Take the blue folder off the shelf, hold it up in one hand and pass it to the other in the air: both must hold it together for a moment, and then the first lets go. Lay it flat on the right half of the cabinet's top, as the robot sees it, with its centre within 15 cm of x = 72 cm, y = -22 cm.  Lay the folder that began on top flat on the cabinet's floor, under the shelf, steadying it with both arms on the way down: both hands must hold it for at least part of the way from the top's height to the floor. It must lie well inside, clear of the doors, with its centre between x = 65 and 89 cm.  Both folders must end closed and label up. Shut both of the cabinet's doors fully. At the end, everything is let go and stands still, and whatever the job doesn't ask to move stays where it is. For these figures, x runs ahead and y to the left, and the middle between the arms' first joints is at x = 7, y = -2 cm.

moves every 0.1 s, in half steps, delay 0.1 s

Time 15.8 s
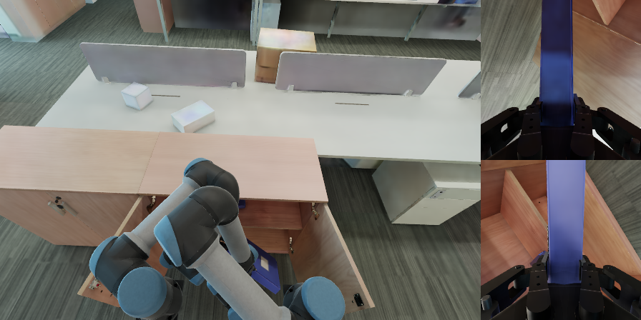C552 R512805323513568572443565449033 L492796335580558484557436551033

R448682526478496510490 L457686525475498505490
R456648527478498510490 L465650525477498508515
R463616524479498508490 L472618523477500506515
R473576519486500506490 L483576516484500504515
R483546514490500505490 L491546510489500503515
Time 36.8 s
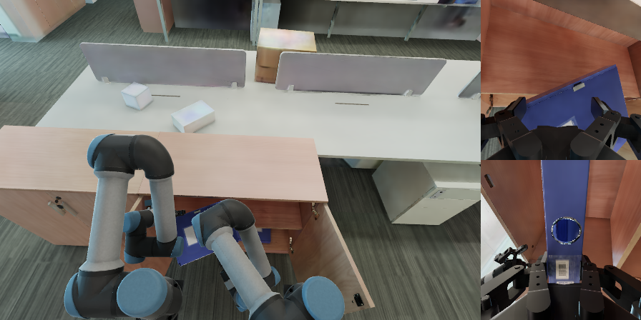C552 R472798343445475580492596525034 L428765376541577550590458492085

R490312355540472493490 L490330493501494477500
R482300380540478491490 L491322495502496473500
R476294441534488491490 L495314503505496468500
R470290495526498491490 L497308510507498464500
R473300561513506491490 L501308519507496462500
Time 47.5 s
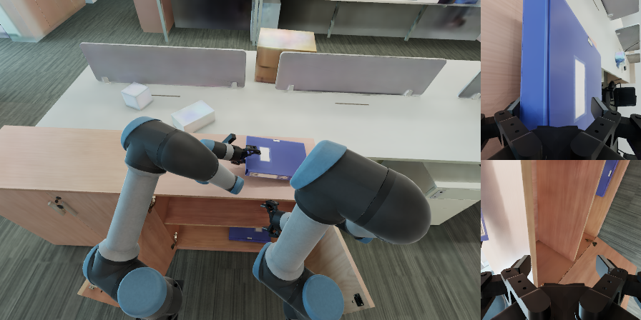C552 R528731356455575549509559419085 L523723430577557528560420498085

L449514501503496524500
L444510500504498522500
L448506501502498520500
L454504501501498517500
L466504500501498511500
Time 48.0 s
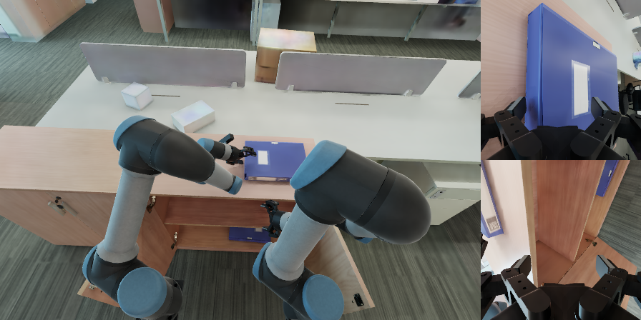C552 R528731356455575549509559420085 L517726431570565531569427497085

L477502499500498506500
L485502500
L492500500
L494500500
L494500498
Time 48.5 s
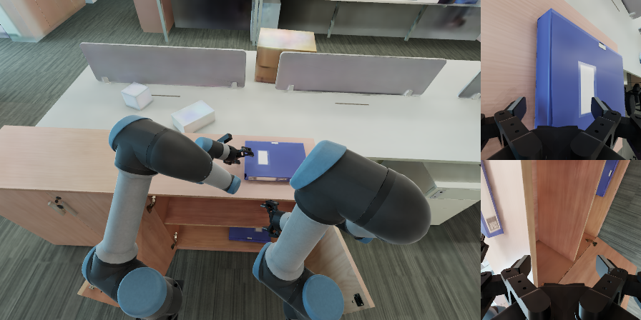C552 R528731356455575549509559420085 L514726431567567531571430497085

L496500499
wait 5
R512498502 L481494494499504502500
R523498501499500498500 L459488490498506501500
R549496502497498497500 L416476475496512501500
R574494504495496494500 L377464463494516500500
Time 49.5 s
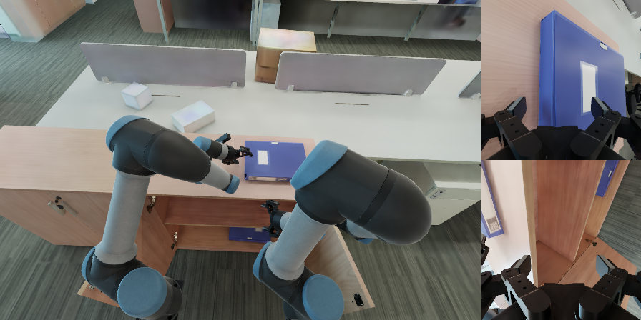C552 R529731356456575549510558419085 L510725430567568530572431497085

R599492503496492493493 L340460448492520500500
R616492502496492493493 L312458437490522499500
R630490498496490493483 L296462428490522497500
R637488496497490495483 L288466421491522495500
R643488491497490495477 L286472414491520495494
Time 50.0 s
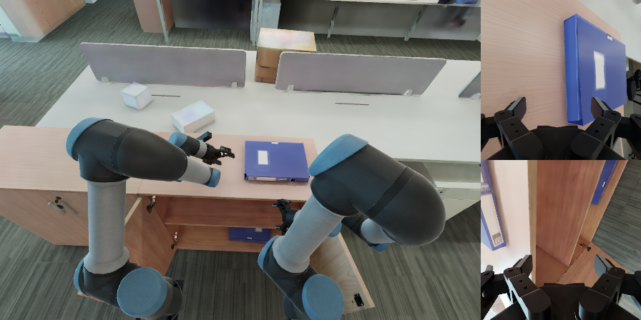C552 R543730357456577546514556419079 L487720423569569521572431493085

R646488488499488496480 L285478410492520493494
R649486483499488496476 L284484405494516494484
R653486479499488496480 L285488404494514492484
R654486474501490498476 L286492400496512493478
R655486470501490498480 L289496396498510493480
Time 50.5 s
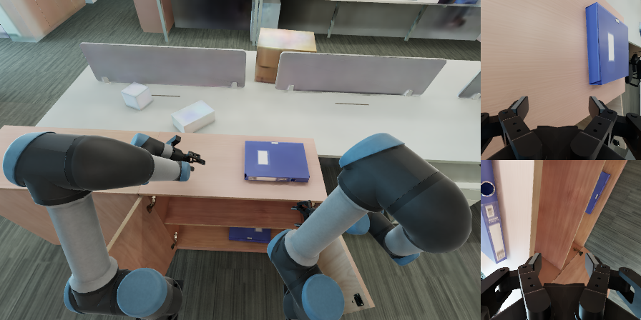C552 R564728355456579543520555419055 L454717410572568511569429490076

R657488466502490499476 L290500393498508493477
R658488462504490499480 L293502391500506494481
R659490458504490499476 L294508387500504494477
R658490454504490499480 L296512386500502494481
R655494449504492499476 L299522385502500494477
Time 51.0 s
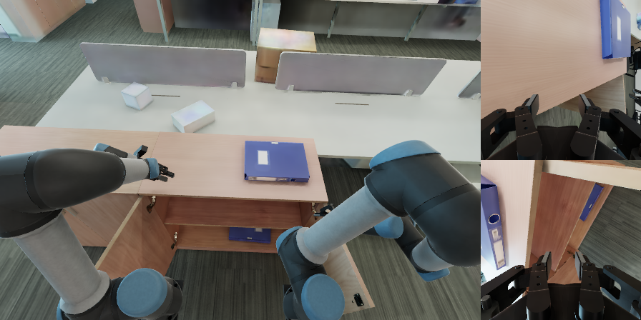C552 R587726350454579541525556421031 L422718394574566507567426488051

R654498446504492499480 L300530381502498494480
R647508442506492500478 L304544380502498494477
R644516439506494502482 L307554377501496496481
R632534436506494502487 L314568375501496496477
R621548432507496504491 L319578372501496496481
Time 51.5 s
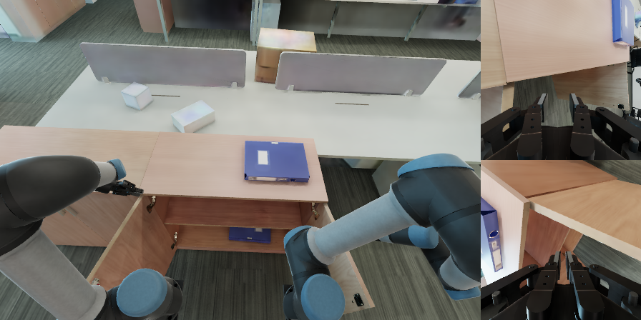C552 R610726342453578542528558424006 L392723376576564508565425488027

R606570427506496506500 L327590366499494496477
R593586426506498506500 L335598360499494496481
R578606421506498508500 L350608352499494498486
R569618418506500508500 L363616346501494498489
R558626419506500508499 L393620342
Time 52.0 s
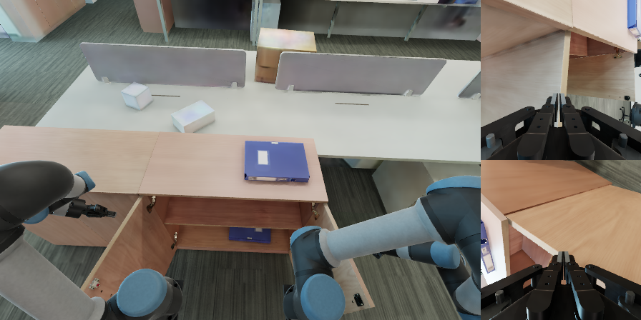C552 R625736332450575543528561426001 L366736356577563510564424490003

R549628421506500508499 L416622341501496496500
R537612432504502507499 L448606361
R528596444505502506499 L471590382
R518566462 L485562418
R511544476 L494540450
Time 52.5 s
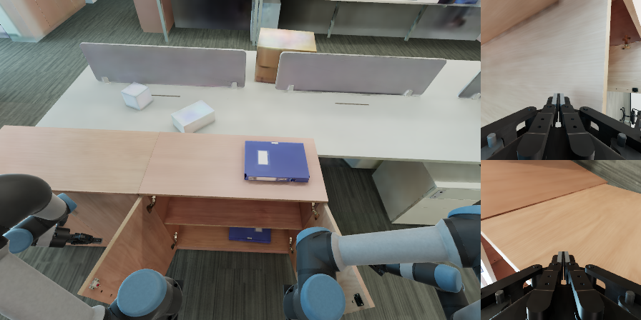C552 R632752321447571545525564428001 L354752334577562512563423491002

R507526485 L498524472
R505514491 L500514487
R504510495 L502510494
R503506497 L501508496
R503506497 L502506499
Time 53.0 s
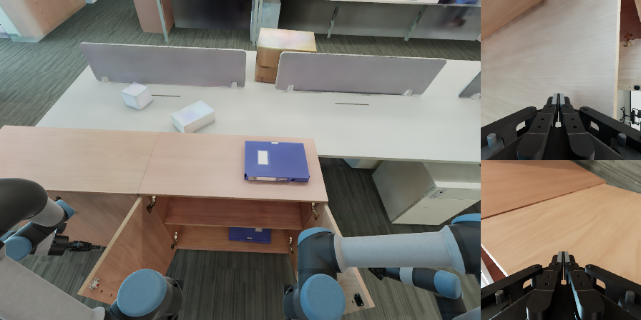C552 R633756319447571546524565428001 L354756329578562512563423491002

R501504498
hold
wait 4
R490498499 L509498498
R482498497 L518498497
R466498494 L531498493
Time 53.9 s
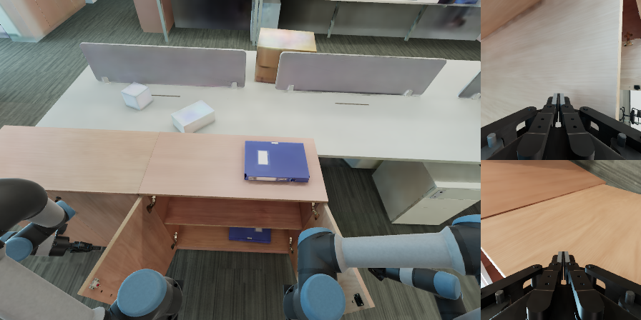C552 R633757319447571546524565428001 L354756329578562512563423491002

R455498491 L543498490
R449498489 L550496488
R447496490 L552496488
R448496491500498500499 L550496488
R452496494 L548496492502502501499
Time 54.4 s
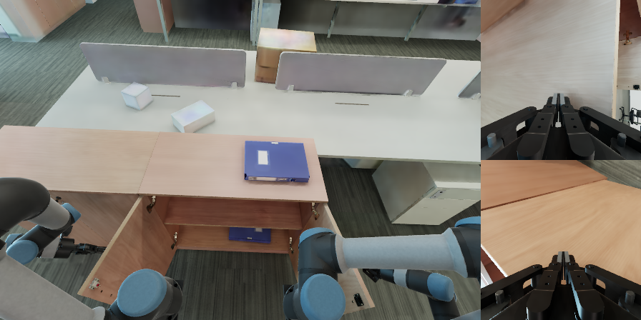C552 R626757318446571546524565428001 L361757327578562512563423491002

R454496494502494501499 L546496493502504501499
R457496497502492499499 L545496495504506501499
R454496499504488499499 L549496498504508501499
R454496499504486499499 L551496497504508501499
R446496500506484500499 L559498497504510501499
